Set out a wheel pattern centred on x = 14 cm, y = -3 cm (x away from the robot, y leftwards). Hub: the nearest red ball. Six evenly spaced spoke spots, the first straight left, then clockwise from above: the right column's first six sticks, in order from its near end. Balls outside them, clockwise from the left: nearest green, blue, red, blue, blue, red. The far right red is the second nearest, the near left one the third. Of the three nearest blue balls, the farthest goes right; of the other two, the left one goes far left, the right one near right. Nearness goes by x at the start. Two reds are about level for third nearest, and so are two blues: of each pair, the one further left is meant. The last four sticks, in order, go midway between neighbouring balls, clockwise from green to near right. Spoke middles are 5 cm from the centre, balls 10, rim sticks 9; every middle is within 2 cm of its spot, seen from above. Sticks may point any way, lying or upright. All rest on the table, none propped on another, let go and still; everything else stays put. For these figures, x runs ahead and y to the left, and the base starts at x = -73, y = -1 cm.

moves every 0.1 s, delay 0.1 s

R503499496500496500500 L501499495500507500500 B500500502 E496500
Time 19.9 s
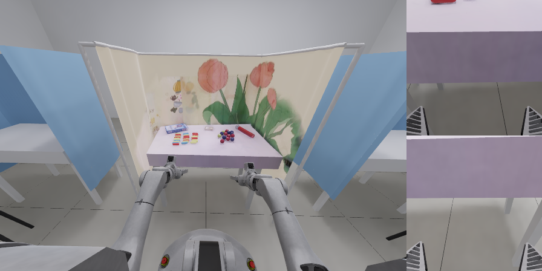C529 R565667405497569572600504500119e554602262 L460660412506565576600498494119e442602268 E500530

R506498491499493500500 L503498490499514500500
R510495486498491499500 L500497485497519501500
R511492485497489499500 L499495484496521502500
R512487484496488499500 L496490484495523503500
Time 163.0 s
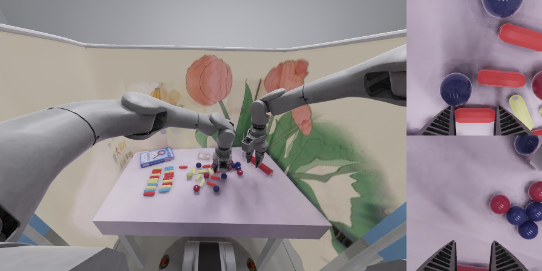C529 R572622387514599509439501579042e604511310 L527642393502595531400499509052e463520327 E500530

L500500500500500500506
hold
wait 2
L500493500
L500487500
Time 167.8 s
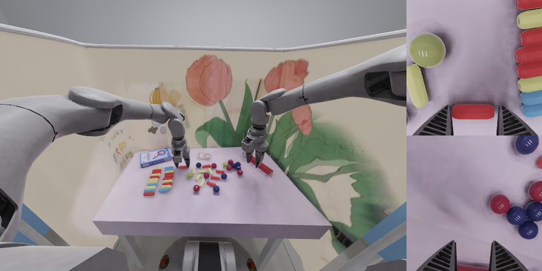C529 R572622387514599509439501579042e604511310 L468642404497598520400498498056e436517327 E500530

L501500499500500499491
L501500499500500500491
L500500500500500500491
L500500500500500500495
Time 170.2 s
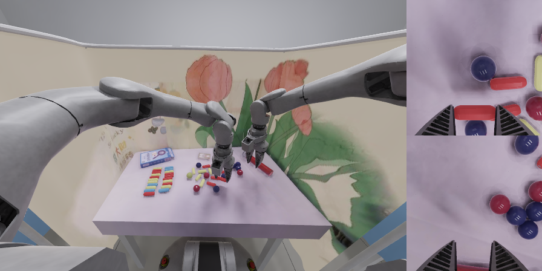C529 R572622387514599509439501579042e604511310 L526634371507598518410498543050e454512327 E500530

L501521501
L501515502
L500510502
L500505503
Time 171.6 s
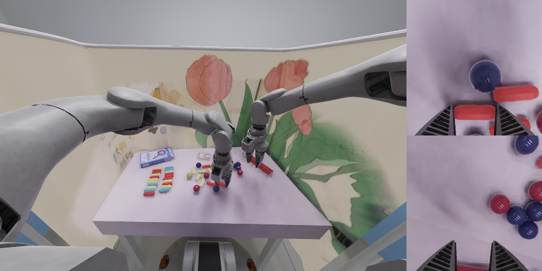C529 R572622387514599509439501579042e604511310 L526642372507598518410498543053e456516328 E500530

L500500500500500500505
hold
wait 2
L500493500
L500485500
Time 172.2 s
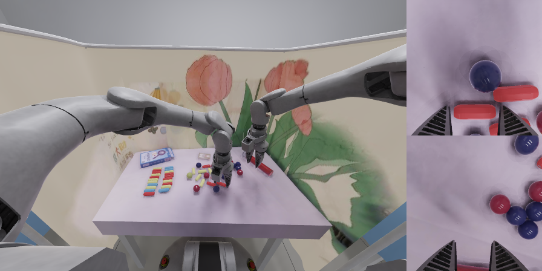C529 R572622387514599509439501579042e604511310 L526642372507598519410498543060e456516328 E500530

L500474500
L498467500
L485445516
L473426531501501499500
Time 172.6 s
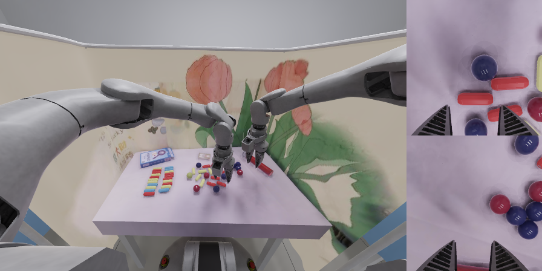C529 R572622387514599509439501579042e604511310 L526631372507598518410498543060e454510327 E500530

L468426540
L468435537502500500500
L483463520
L496486506
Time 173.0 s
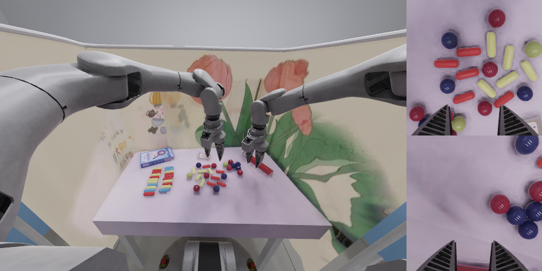C529 R572622387514599509439501579042e604511310 L516607385507598519410498543060e450499324 E500530

L500497499
L501498498
L501498498
L501498498
L501498498
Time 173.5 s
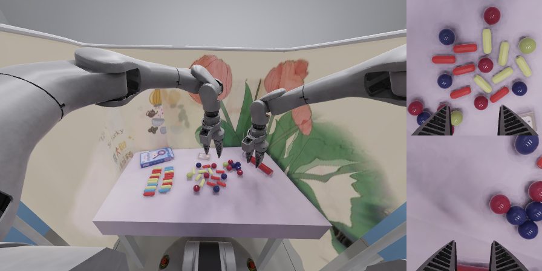C529 R572622387514599509439501579042e604511310 L514604387507598520410498543060e450497324 E500530

L500499499
hold
hold
hold
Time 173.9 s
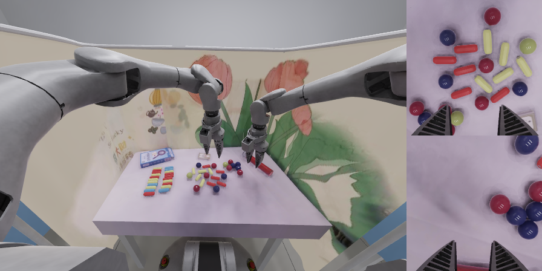C529 R572622387514599509439501579042e604511310 L515604387508598520410498543060e450497324 E500530

hold
hold
hold
hold
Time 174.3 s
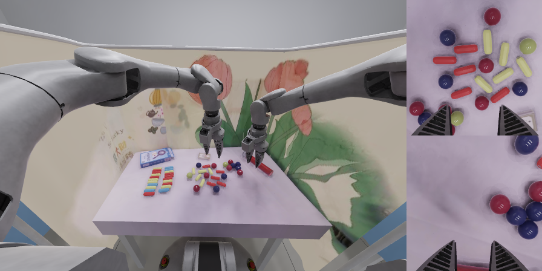C529 R572622387514599509439501579042e604511310 L515604387508598520410498543060e450497324 E500530

hold
hold
hold
hold
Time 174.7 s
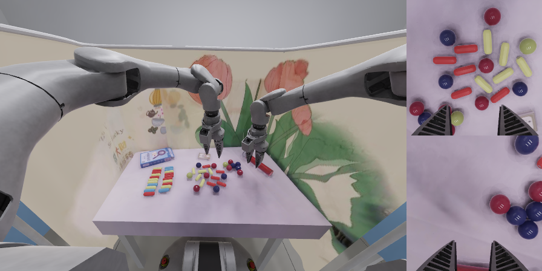C529 R572622387514599509439501579042e604511310 L515604387508598520410498543060e450497324 E500530

hold
hold
hold
hold
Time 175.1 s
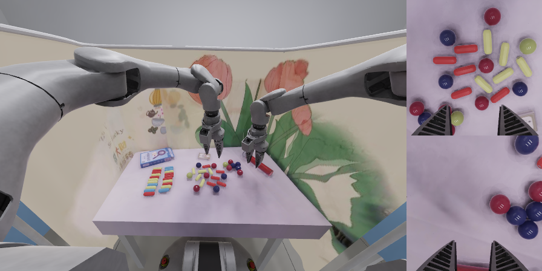C529 R572622387514599509439501579042e604511310 L515604387508598520410498543060e450497324 E500530

done
